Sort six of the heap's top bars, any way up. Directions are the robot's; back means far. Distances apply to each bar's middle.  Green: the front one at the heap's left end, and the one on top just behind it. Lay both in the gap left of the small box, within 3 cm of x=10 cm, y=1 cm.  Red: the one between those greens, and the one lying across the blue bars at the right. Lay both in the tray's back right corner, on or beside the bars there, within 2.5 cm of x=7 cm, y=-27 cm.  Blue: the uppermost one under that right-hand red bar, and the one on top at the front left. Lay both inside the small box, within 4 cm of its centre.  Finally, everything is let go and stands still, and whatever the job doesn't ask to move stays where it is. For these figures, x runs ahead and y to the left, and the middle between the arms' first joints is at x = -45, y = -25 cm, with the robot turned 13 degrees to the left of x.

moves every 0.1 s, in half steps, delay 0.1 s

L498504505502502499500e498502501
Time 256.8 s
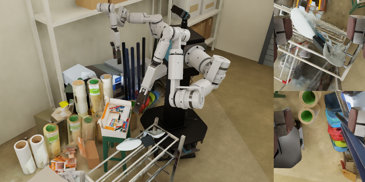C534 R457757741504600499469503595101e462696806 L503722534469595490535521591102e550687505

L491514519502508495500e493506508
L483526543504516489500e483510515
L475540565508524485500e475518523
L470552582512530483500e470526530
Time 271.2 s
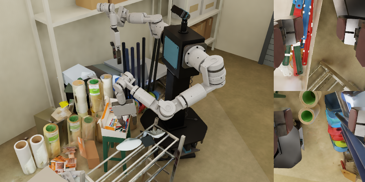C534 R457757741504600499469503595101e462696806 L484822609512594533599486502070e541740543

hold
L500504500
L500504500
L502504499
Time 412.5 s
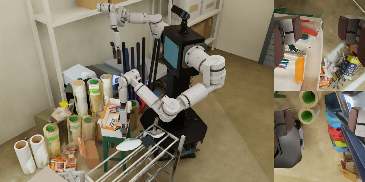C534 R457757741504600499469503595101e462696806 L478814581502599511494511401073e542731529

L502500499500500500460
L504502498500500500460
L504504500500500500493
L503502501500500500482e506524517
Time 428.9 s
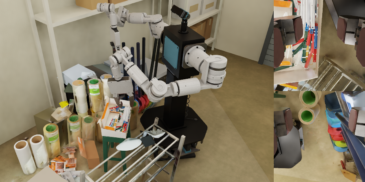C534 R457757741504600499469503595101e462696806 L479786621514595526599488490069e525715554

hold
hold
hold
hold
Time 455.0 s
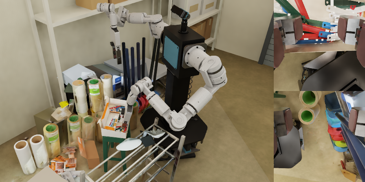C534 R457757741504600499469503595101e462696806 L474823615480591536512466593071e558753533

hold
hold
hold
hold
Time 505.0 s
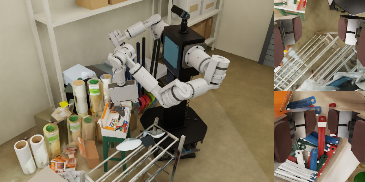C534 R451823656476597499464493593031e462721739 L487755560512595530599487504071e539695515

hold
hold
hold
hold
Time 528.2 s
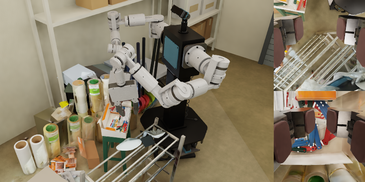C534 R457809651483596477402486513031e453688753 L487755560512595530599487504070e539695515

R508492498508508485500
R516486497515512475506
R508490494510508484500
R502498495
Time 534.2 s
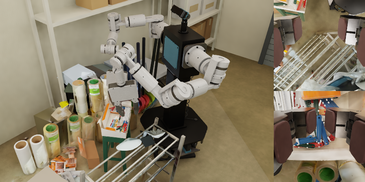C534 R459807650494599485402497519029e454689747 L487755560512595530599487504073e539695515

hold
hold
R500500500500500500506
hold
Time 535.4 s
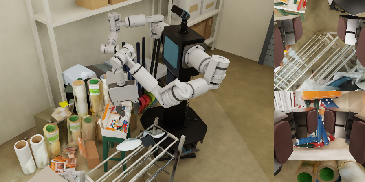C534 R459807650494599485402497519028e454689747 L487755560512595530599487504070e539695515

hold
hold
R500500500500500500508
hold
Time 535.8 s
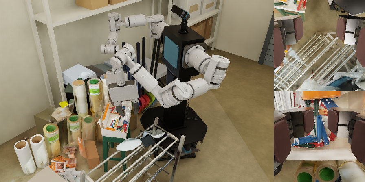C534 R459807650494599485402497519033e454689747 L487755560512595530599487504070e539695515

hold
R500500500500500500508
R499526503e500514504
R502574508500498500500e501540506
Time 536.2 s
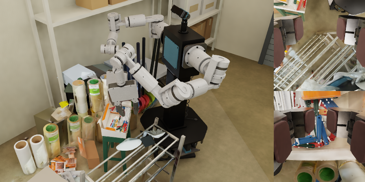C534 R459808650494599485402497519029e454689747 L487755560512595530599487504071e539695515

R508586512500496500507e501546506
R509548509e500526504
R504512503500500500505
hold
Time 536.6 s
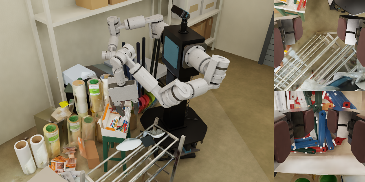C534 R461821652495599485402497517033e454696748 L487755560512595530599487504072e539695515

hold
R497500499500500500506
R497500499
hold
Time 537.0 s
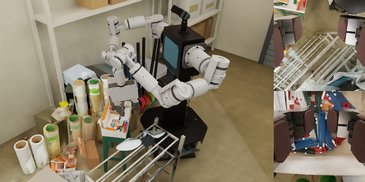C534 R460821652495599485402497517028e454696748 L487755560512595530599487504073e539695515

R500500500500500500507
hold
hold
R500500500500500500507
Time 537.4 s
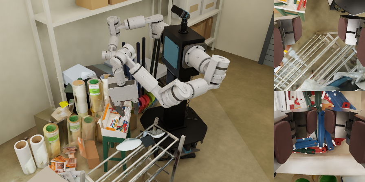C534 R460821652495599485402497517029e454696748 L487755560512595530599487504072e539695515

hold
hold
R500500500500500500508
hold
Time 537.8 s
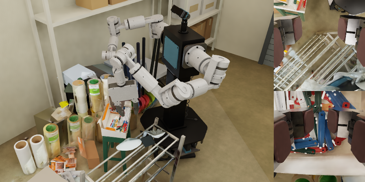C534 R460820652495599485402497517032e454696748 L487755560512595530599487504071e539695515

hold
R500502500500500500507
R499504498
R499504498
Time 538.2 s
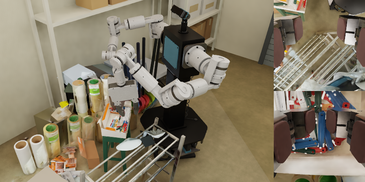C534 R460821652495599485402497517029e454696748 L487755560512595530599487504070e539695515

R499504498500500500506
R499504498
R499506498
R499506498500500500506
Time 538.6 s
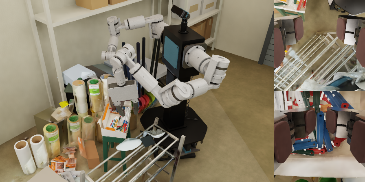C534 R460821651495599485402497518031e454696748 L487755560512595530599487504070e539695515

R499504498
R500504500500500500505
hold
hold
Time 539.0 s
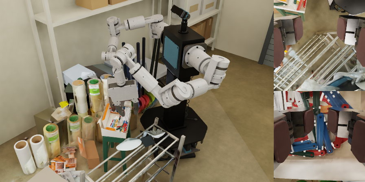C534 R460822651495599485402497518029e454697747 L487755560512595530599487504072e539695515

R500500500500500500506
hold
hold
R500500500500500500508
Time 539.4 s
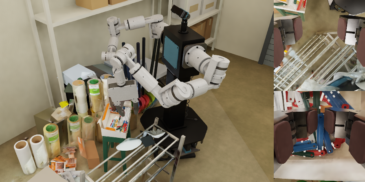C534 R460822651495599485402497518028e454697747 L487755560512595530599487504072e539695515

hold
hold
R500500500500500500507
hold
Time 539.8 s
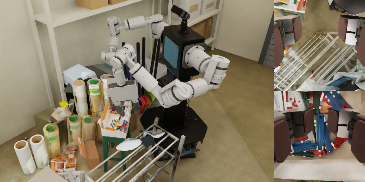C534 R460822651495599485402497518033e454697747 L487755560512595530599487504073e539695515

hold
R500500500500500500508
hold
hold
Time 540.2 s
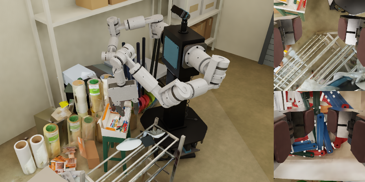C534 R460822651495599485402497518028e454697747 L487755560512595530599487504072e539695515

R500500500500500500508
hold
hold
R500500500500500500508
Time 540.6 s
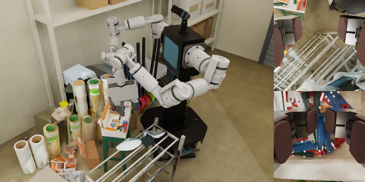C534 R460822651495599485402497518029e454697747 L487755560512595530599487504070e539695515

hold
hold
R499500498500500500507
hold
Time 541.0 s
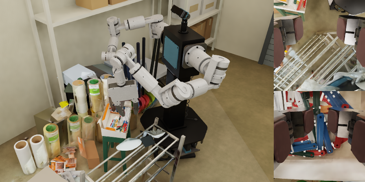C534 R460822651495599485402497518031e454697747 L487755560512595530599487504069e539695515

hold
R500500500500500500506
R500502500
R500504500
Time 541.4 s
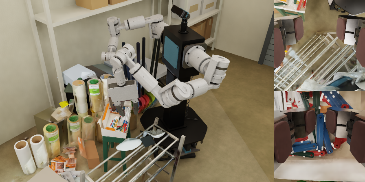C534 R460822651495599485402497518029e454697747 L487755560512595530599487504070e539695515

R500506500500500500506
R500506500
R500504500500500500505
R500504500500500500505
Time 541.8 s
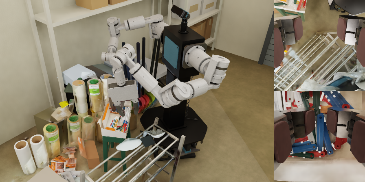C534 R460823651495599485402497518032e454697747 L487755560512595530599487504072e539695515

R500506500
R502506499500500500505
R502504499
hold
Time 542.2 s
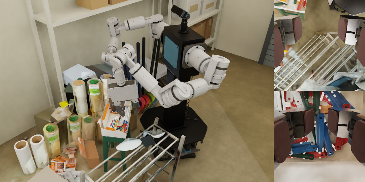C534 R460824651495599484402497518030e455698747 L487755560512595530599487504073e539695515

R500502500500500500506
hold
hold
hold
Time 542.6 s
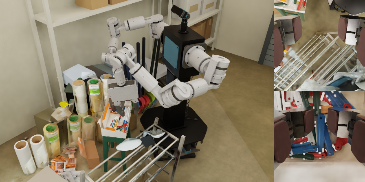C534 R460824651495599485402497518032e455698747 L487755560512595530599487504073e539695515

hold
R500500500500500500505
hold
hold
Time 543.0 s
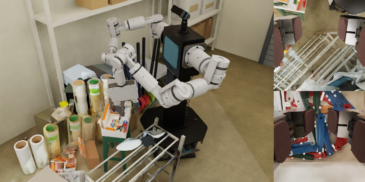C534 R460824651495599485402497518031e455698747 L487755560512595530599487504071e539695515

hold
hold
hold
hold
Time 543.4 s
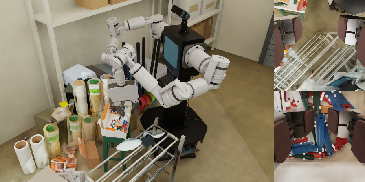C534 R460824651495599485402497518031e455698747 L487755560512595530599487504070e539695515

hold
hold
hold
hold
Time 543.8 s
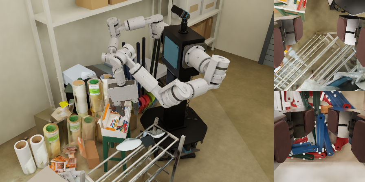C534 R460824651495599485402497518031e455698747 L487755560512595530599487504070e539695515

hold
hold
hold
hold
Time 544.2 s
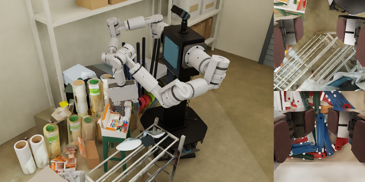C534 R460824651494599485402497518031e455698747 L487755560512595530599487504070e539695515

hold
hold
hold
hold
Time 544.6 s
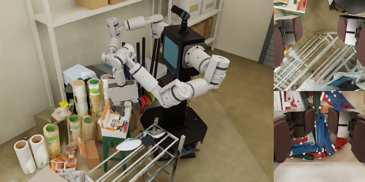C534 R460824651494599485402497518031e455698747 L487755560512595530599487504072e539695515

hold
hold
R500502500
hold
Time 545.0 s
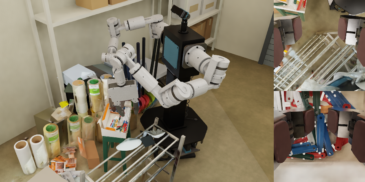C534 R460824651494599485402497518031e455698747 L487755560512595530599487504073e539695515

hold
L500500500500500500505
hold
hold
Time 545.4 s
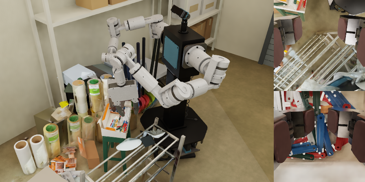C534 R460824651495599485402497518031e455698747 L487755560512595530599487504070e539695515

hold
hold
hold
hold
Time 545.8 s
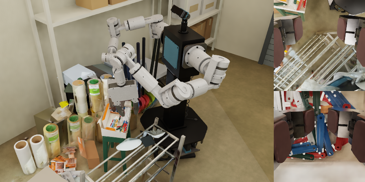C534 R460824651495599485402497518031e455698747 L487755560512595530599487504070e539695515

hold
hold
hold
hold
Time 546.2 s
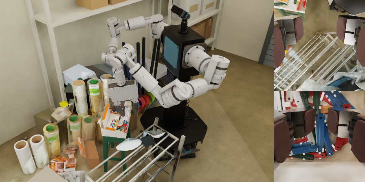C534 R460824651495599485402497518031e455698747 L487755560512595530599487504070e539695515

hold
R500500500500500500495
R500500500500500500495
hold
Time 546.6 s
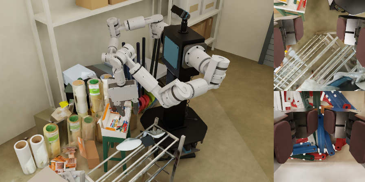C534 R460824651495599485402497518023e455698747 L487755560512595530599487504071e539695515

hold
hold
hold
hold
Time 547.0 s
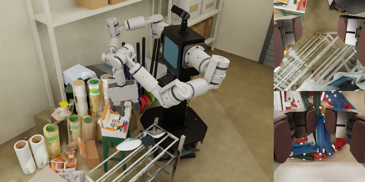C534 R460824651495599485402497518024e455698747 L487755560512595530599487504072e539695515

hold
hold
hold
hold
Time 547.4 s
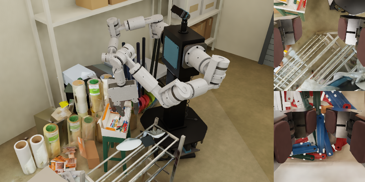C534 R460824651495599485402497518024e455698747 L487755560512595530599487504073e539695515

hold
hold
hold
hold
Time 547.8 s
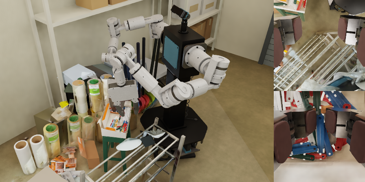C534 R460824651495599485402497518024e455698747 L487755560512595530599487504072e539695515

hold
hold
hold
hold
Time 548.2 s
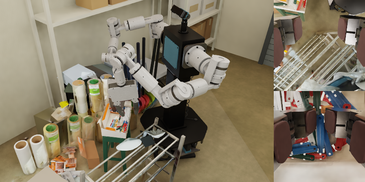C534 R460824651495599485402497518023e455698747 L487755560512595530599487504071e539695515

hold
hold
hold
hold
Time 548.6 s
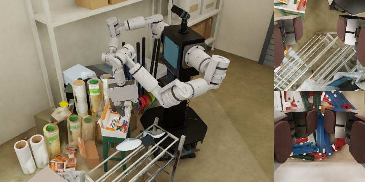C534 R460824651495599485402497518023e455698747 L487755560512595530599487504069e539695515

hold
hold
hold
hold
